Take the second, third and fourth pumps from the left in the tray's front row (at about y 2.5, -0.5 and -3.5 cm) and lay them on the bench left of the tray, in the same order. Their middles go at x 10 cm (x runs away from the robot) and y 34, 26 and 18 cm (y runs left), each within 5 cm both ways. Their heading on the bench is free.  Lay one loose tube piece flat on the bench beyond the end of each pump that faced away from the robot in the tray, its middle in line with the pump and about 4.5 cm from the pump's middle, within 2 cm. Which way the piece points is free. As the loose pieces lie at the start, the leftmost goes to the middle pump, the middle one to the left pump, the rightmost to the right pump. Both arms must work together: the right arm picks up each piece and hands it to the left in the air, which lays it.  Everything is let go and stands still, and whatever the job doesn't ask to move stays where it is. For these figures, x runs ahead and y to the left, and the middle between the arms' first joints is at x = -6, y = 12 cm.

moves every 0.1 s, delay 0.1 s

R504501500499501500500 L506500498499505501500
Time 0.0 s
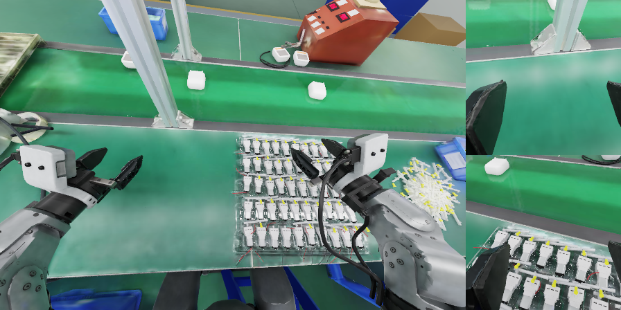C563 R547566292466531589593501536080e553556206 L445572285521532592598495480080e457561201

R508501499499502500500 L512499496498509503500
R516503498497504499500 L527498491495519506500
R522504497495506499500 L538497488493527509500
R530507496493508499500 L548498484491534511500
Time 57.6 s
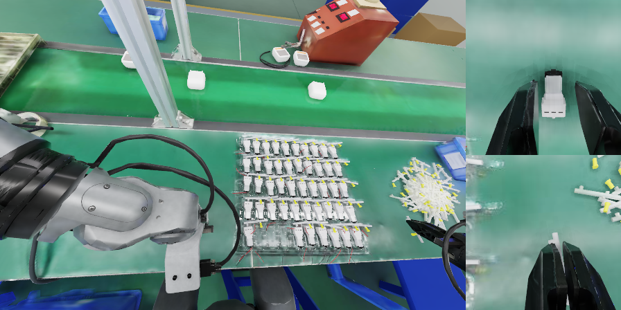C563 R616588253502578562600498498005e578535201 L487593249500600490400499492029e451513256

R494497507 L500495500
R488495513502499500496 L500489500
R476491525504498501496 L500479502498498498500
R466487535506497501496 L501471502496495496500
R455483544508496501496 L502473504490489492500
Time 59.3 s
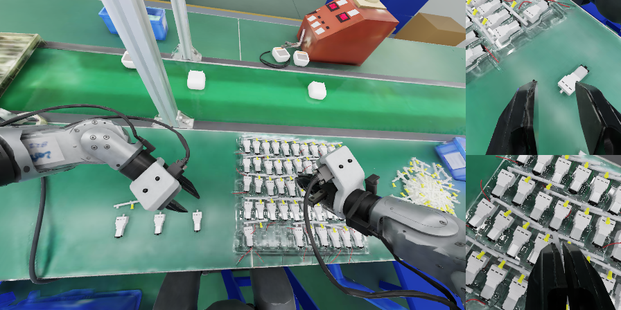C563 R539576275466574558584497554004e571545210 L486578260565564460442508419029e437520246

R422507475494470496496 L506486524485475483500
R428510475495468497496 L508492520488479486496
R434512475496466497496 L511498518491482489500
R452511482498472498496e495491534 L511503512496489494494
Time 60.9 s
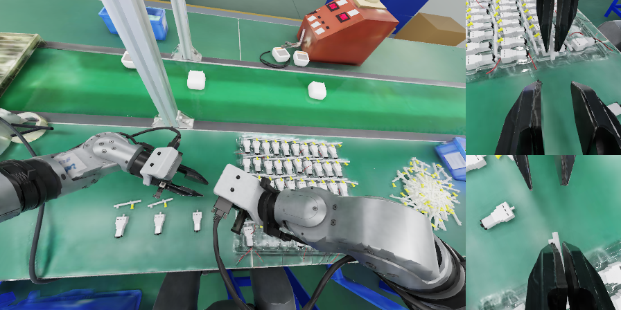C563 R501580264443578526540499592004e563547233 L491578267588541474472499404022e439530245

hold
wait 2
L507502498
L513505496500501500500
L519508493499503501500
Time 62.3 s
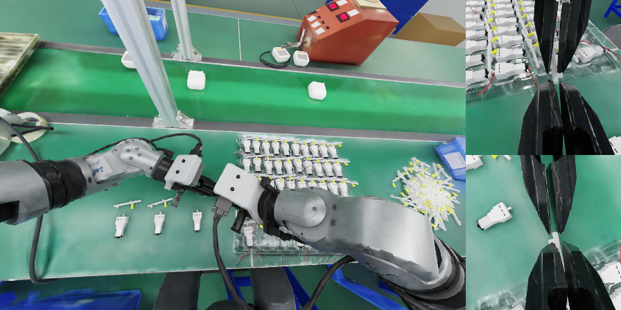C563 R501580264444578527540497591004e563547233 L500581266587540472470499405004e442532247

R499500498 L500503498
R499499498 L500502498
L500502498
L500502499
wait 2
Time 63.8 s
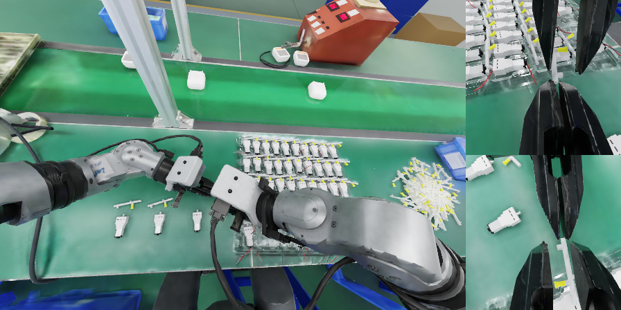C563 R500579263442577525539499592018e563547234 L500582265587542473471498404003e443532247

R505504502 L501498499
R508494500 L493496502
R512486496 L487494504
R531483503503511503500 L476496503501490505498
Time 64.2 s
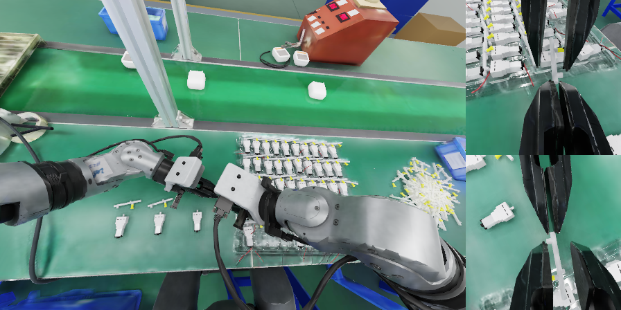C563 R502578264444578526540498591018e564547232 L499581265587541471470498405003e441531246

R548485512506521506500 L470499502501480509498
R562488526511532510500e539480442 L465506493500473515498
R564487537515537513500e526481441 L468512486499471516498
R564489542516538513500 L469517485499471516498
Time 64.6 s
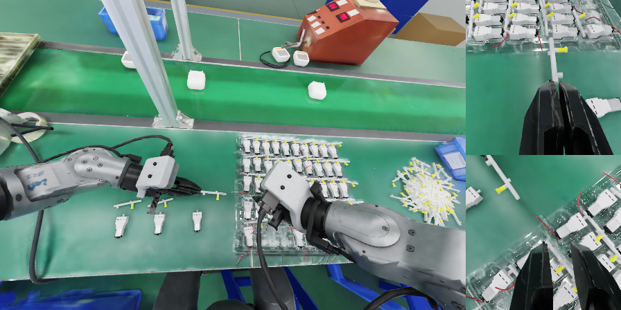C563 R523576268451573548569498572018e573543216 L484581266584555501502498400003e431522239

R563489543517537511500 L471522485499473515498
R551491533513528507500 L483525489499484510498
R539494523509520504500 L493527492499493505498
R521497512505510502500 L499523496e503517501
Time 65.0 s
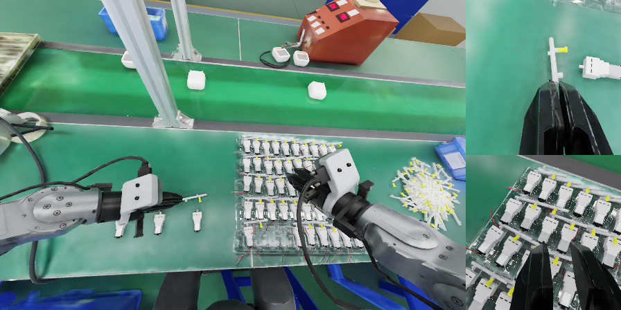C563 R541574280466558574591499542018e574542205 L477589262573565519526499403003e426519233

R510499504502505501500 L498516499e502514499
R504500500 L499507501
R502500499 L499506501
R502500499 L498506500499500502514
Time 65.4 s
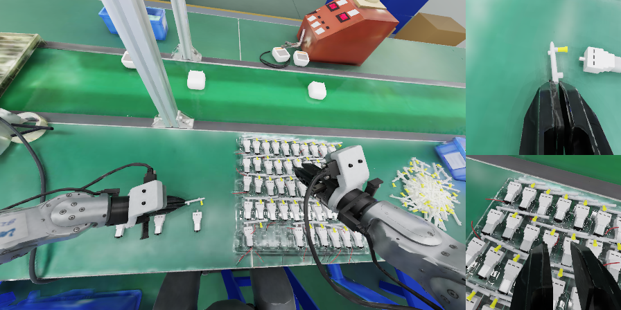C563 R543573281469557576592499539018e573543204 L477592262574564519526499403003e427523233

L498506499499500502511
L498504498499500501506
L500502497
L500501498
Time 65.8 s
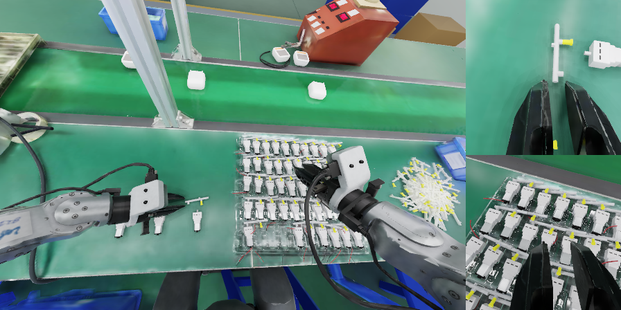C563 R544573281470557576592498538018e573543203 L476593263573566519526499404013e427523233

hold
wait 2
L499493499
L497485498
L491470505500500500505
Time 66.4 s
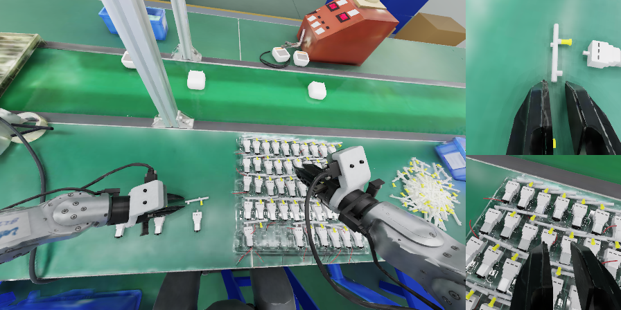C563 R544573281470557576593498538018e573543203 L476591263573566520526499404013e426521232

L485461512500500500505
L480461523499500500511
L479465531498500499509
L482474530499499499508
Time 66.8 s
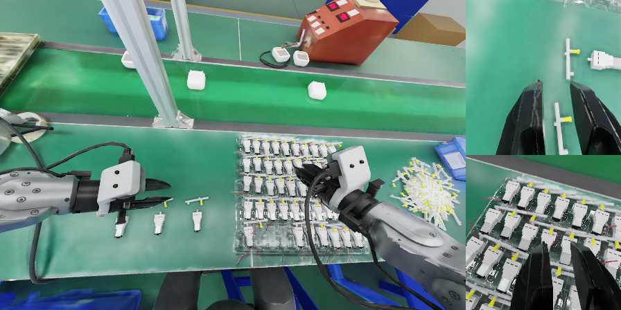C563 R544573281470557576593498538018e573543203 L470578269573566517524499403025e425514229

L484480525500497499505
L492488514
L495493509
L499495506
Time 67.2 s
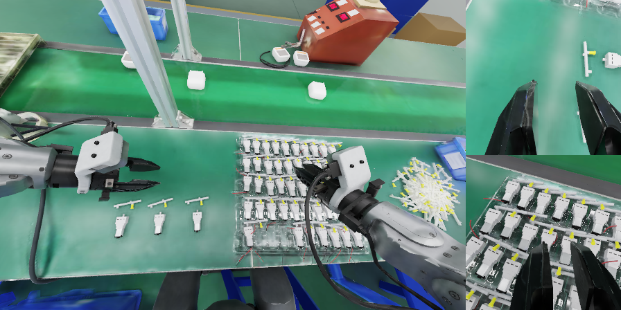C563 R544573281470557576592498538018e573543203 L466575274573566518525498403030e425512230

L499496506
L499496505
L500496505
L500496504
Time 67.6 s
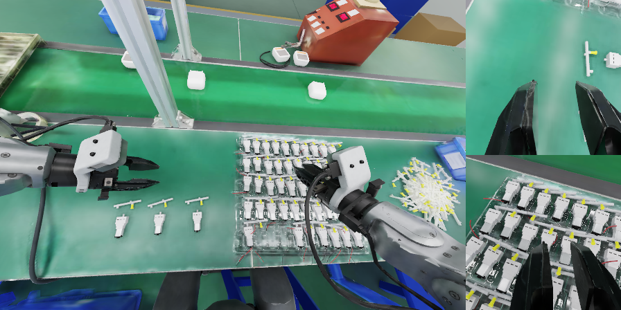C563 R544573281470557576592498538018e573543203 L466574274573566518526498403030e425512230

L500497503
L499499501
hold
hold
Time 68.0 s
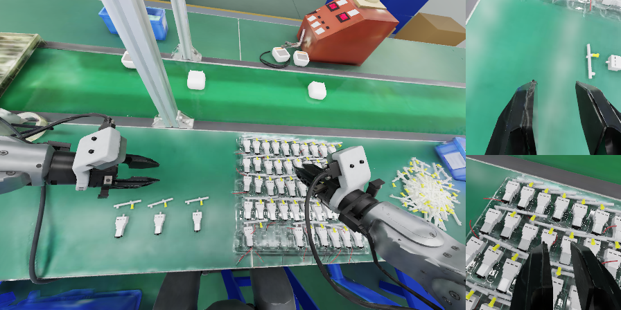C563 R544573281470557576592498538018e573543203 L466574275573566519526499404030e425512230

hold
hold
hold
hold
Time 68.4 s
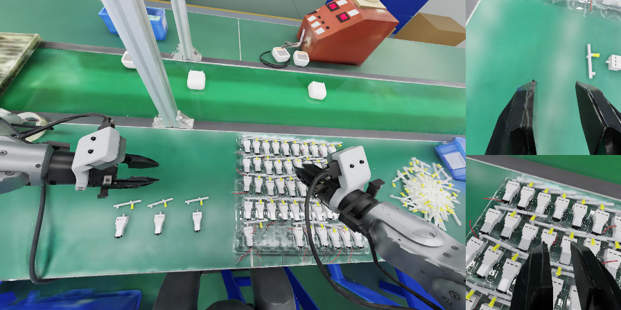C563 R544573281470557576592498538018e573543203 L466573275573566519526499404030e425512230

hold
hold
hold
hold
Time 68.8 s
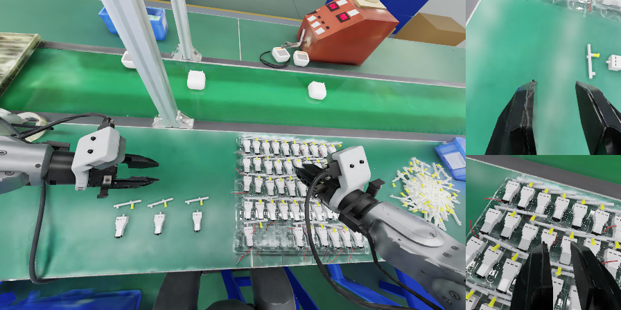C563 R544573281470557576592498538018e573543203 L466573275573566519527499404030e425512230

hold
hold
hold
hold
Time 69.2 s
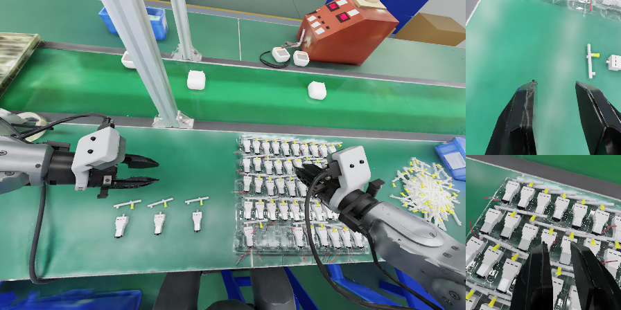C563 R544573281470557576592498538018e573543203 L466574275573566519527499404030e425512230

done
